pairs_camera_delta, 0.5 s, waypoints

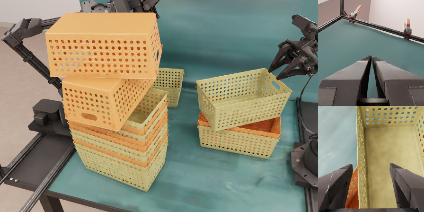R 366 -105 916, -79 57 20, -22 -58 78, 41. L 25 -365 910, 89 -19 -40, 35 86 37, 0. Camera 807, -4 -80 -60

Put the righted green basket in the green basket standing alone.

R: position x=-21 y=+15 z=-18 rotation rx=+6.7 ry=-1.4 rz=-4.1 grip=+1 | L: position x=-39 y=-47 z=-68 rotation rx=-5.6 ry=-4.6 rz=-3.2
